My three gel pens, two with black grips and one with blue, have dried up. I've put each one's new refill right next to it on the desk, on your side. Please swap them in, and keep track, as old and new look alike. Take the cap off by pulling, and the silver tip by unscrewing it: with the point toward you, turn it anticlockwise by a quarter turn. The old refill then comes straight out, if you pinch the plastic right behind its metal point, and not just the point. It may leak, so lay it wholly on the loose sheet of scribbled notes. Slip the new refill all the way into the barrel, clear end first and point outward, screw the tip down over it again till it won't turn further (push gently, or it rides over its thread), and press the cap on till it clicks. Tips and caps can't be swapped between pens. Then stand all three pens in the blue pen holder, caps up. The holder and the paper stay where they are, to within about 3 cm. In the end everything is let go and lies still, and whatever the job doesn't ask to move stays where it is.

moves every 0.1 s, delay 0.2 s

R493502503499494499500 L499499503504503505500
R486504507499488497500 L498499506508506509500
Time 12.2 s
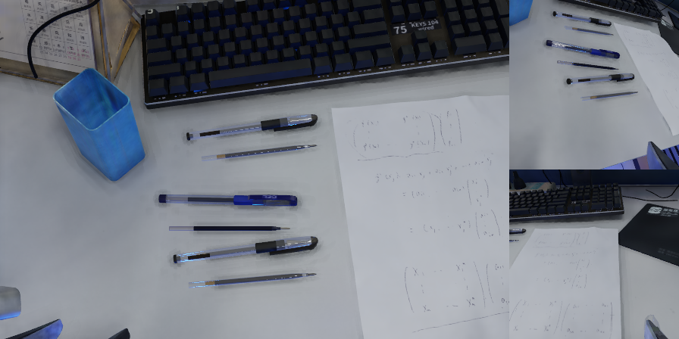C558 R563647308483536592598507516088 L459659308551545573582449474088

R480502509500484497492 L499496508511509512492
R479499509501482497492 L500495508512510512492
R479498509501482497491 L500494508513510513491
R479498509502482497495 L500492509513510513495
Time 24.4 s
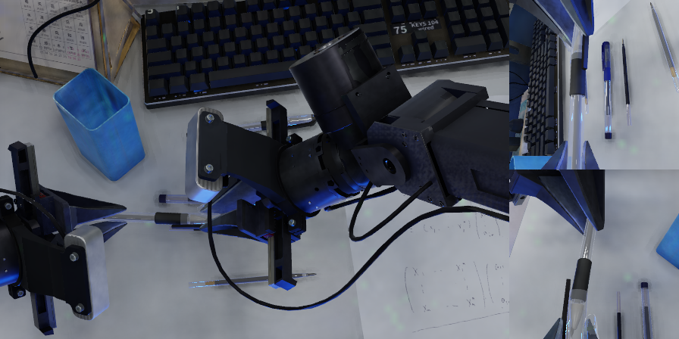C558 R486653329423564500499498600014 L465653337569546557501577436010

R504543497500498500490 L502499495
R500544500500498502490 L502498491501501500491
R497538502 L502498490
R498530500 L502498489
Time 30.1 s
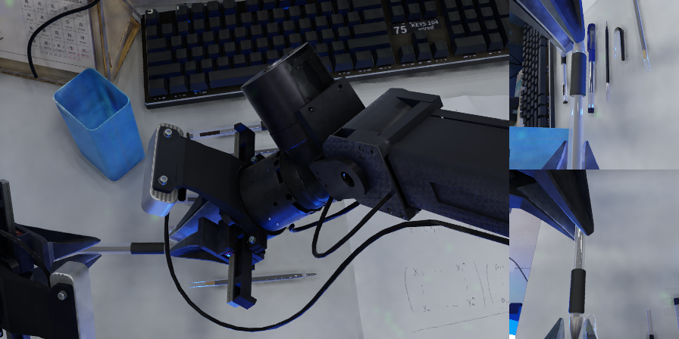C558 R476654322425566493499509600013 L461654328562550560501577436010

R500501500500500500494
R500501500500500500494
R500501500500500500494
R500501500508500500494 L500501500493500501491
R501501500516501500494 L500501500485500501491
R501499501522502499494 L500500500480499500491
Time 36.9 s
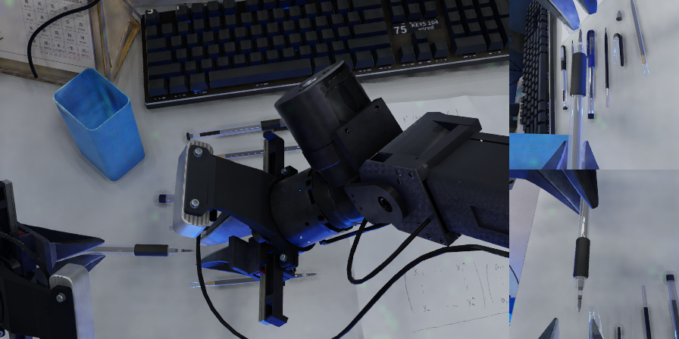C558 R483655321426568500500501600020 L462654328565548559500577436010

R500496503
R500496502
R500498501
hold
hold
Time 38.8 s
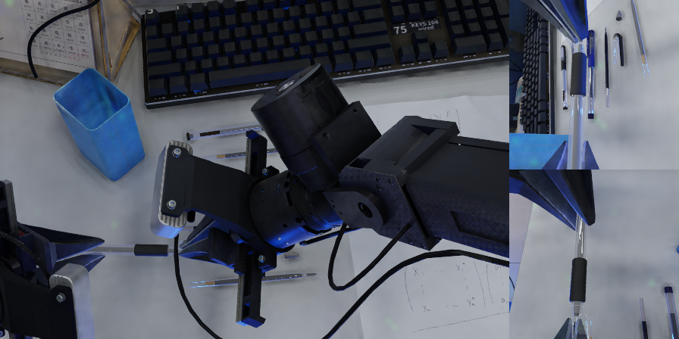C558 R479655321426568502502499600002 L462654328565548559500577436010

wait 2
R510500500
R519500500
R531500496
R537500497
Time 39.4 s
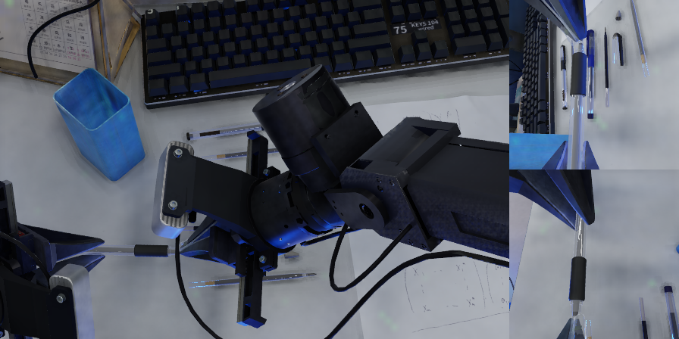C558 R480655321426567502502499600001 L462654328565548559500577436010

R532500497
R532499496
R533499496
R530499495
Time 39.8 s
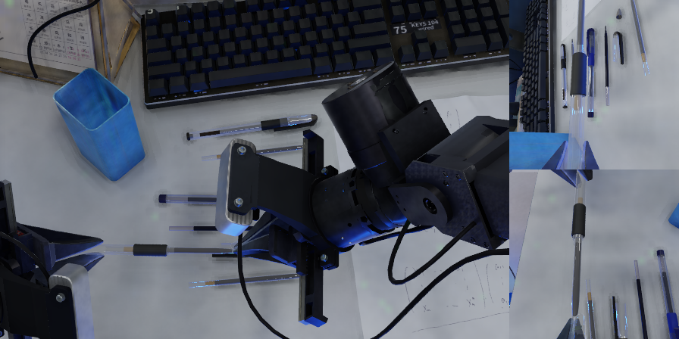C558 R492655321426567502503500600001 L462654328565548559500577436010

R517499495
R514499495
R515500496
R515500494
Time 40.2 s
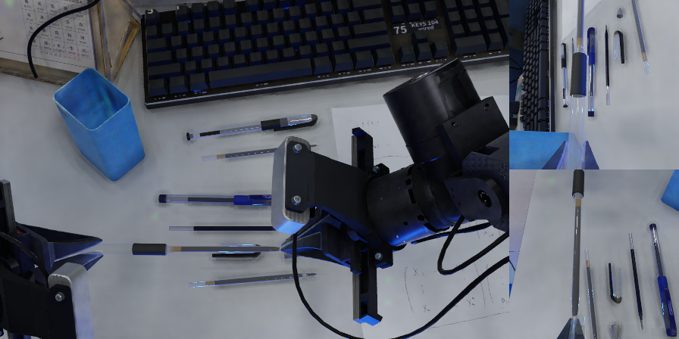C558 R502655322426568503503500600001 L462654328565548559501577436010

R513500494
R510499494
R509499494
R508499494
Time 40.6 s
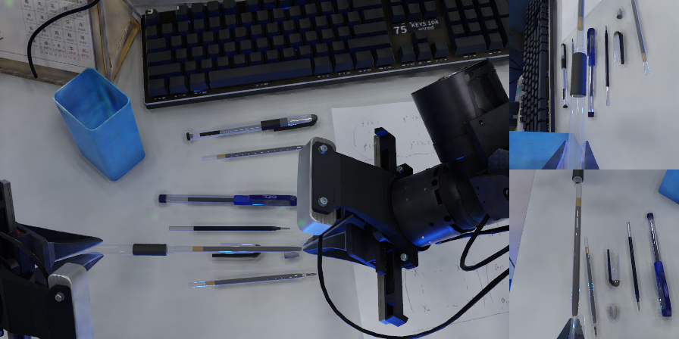C558 R507655322426568503504499600001 L462654328565548559501577436010

R508499494
R508499494
R506500494
R502500494
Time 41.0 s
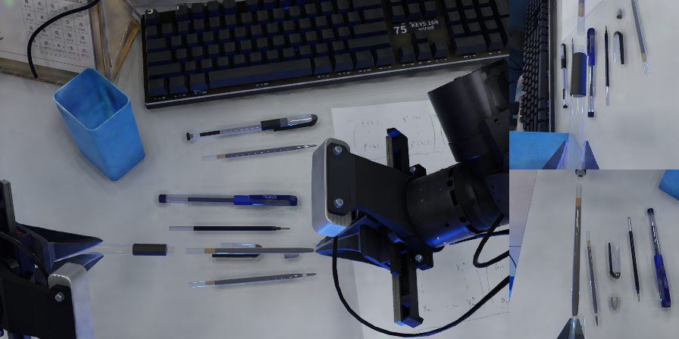C558 R510655321426568503503499600001 L462654328565548559501577436010

R501499495
R500499495
R500499495
R500499495
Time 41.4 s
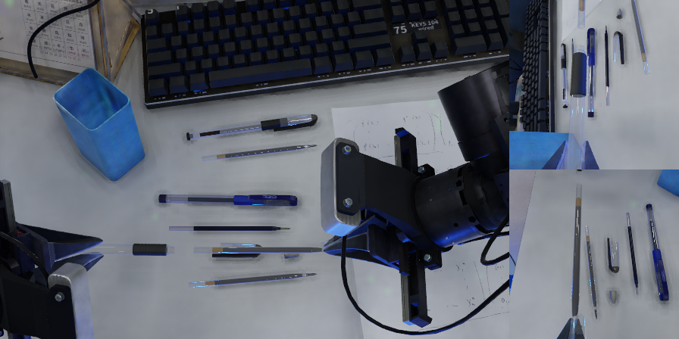C558 R511655321426568503503499600001 L462654328565548559501577436010

R500499496
R500500497
hold
hold
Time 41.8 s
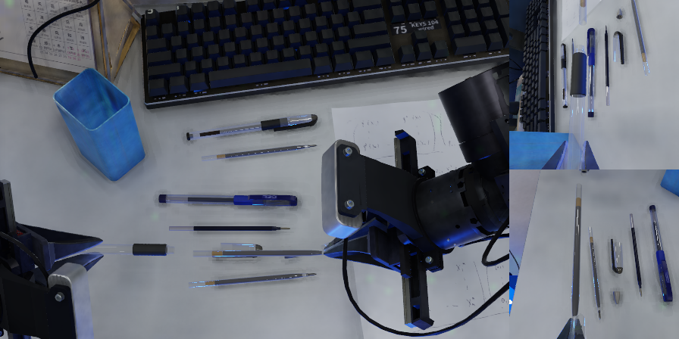C558 R511655320426567502502500600001 L462654328565548559501577436010

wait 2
R514503503
R528507507
R532509508
R531510506
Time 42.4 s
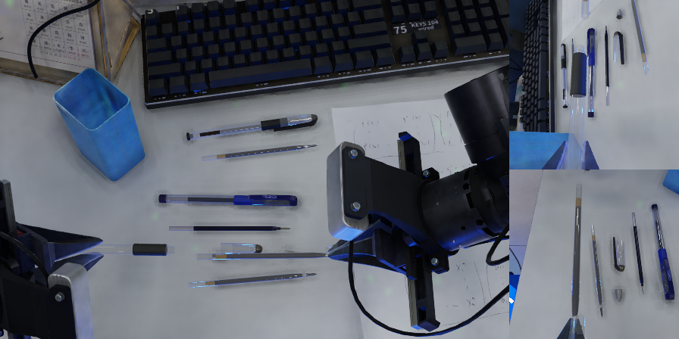C558 R514655321426567501502500600001 L462654328565548559501577436010

R533512506
R529511504
R531511506
R532510507
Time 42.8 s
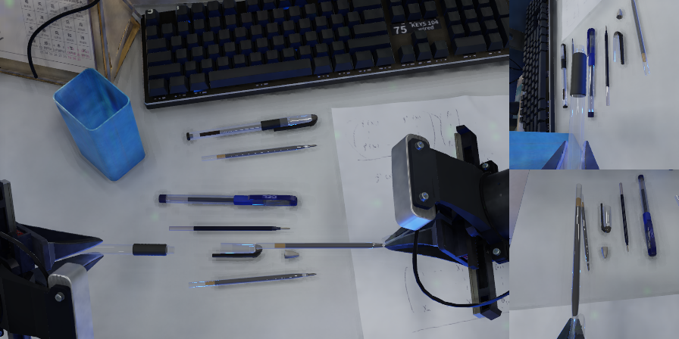C558 R527659324426567502503500600001 L462654328565548559501577436010

R531510506
R531513507
R531515507500500500500
R527515505
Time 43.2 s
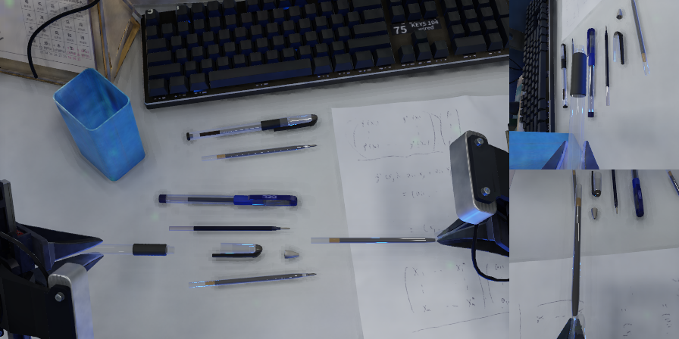C558 R539662327426567502503500600001 L462654328565548559501577436010

R526517506500501500500
R527520508
R521517505500501500500
R511514502
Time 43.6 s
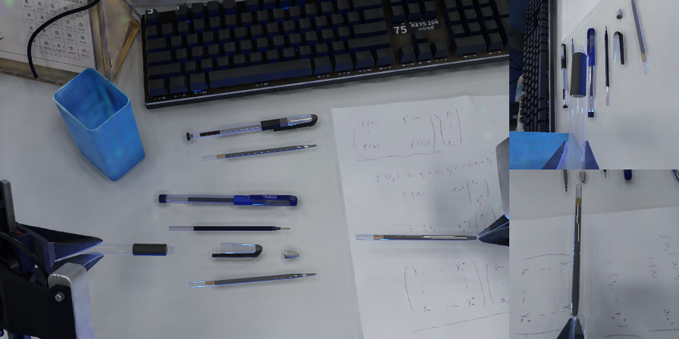C558 R550668330426567504504499600001 L462654328565548559501577436010

R504513500
R501512499
R500507499
R499504499499500500518
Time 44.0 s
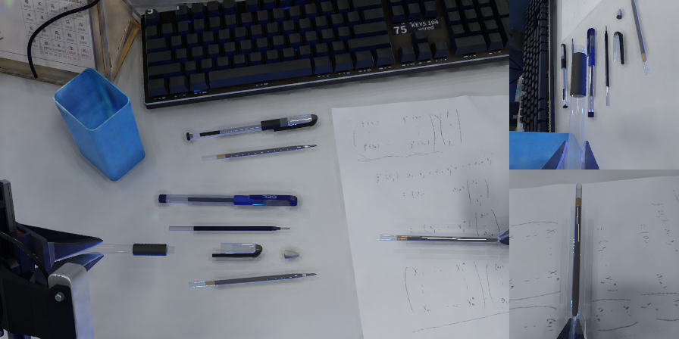C558 R555673331426567505506498600001 L462654328565548559501577436010

R499503498498500500518
R499503498498500500513
R500503498
R500502498
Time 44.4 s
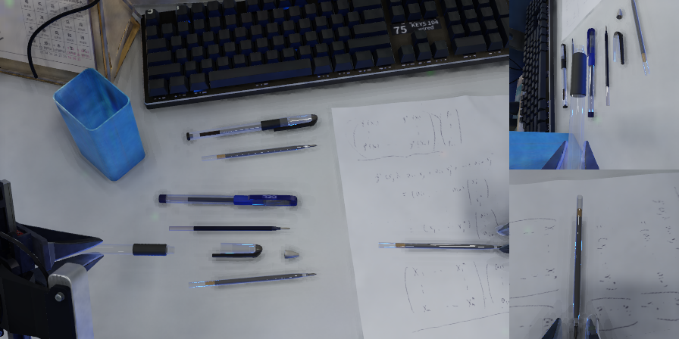C558 R555674332426567506505498600017 L462654328565548559501577436010

R500501498
hold
R497486498
R494472497500499499500
R495472499
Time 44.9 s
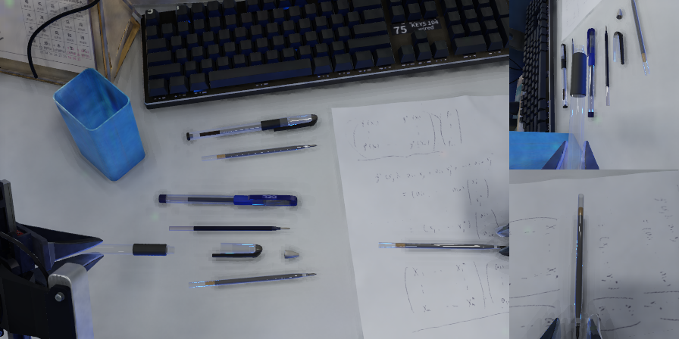C558 R555674331426567505505499600018 L462654328565548559501577436010

R482486497500498498500
R470498493498498497500
R462500493499497496500
R476500498501499497500 L499500500
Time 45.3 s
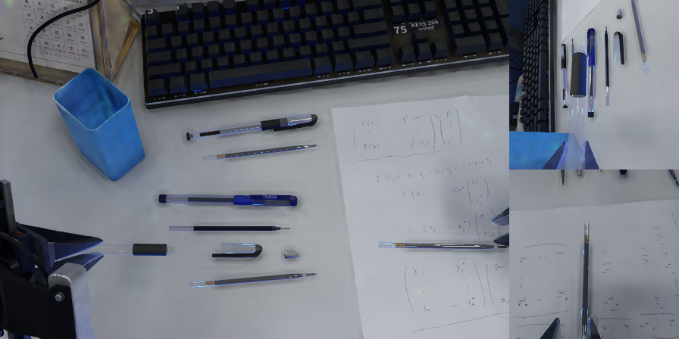C558 R550667330427568503503499600018 L462654328565548559501577436010

R477500499501500497500
R471499498501499496500
R463498497501498496500
R474499499501499497500
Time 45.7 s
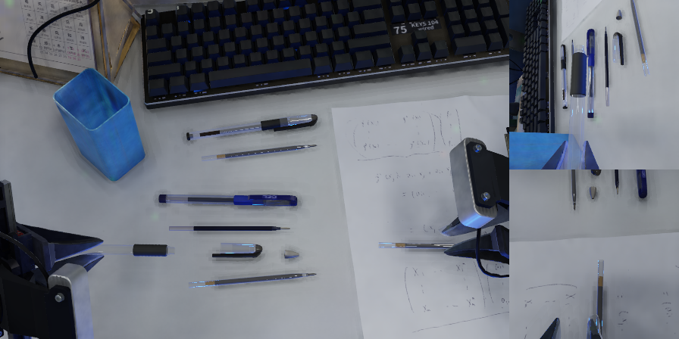C558 R538667328429570499499500600018 L462654328565548559501577436010

R476499501501500497500
R471498500502499497500
R463498499502498497500 L500500501
R474499500 L500500501
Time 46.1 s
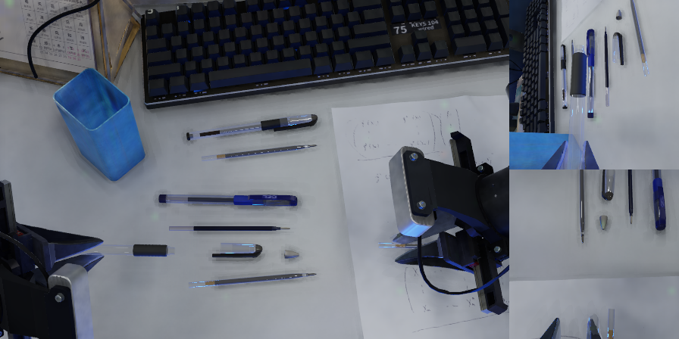C558 R527667326431573497495500600018 L462654328565548559500577436010

R475501501501500497500 L499500500
R470501500501500497500
R465501500502499497500
R472500501
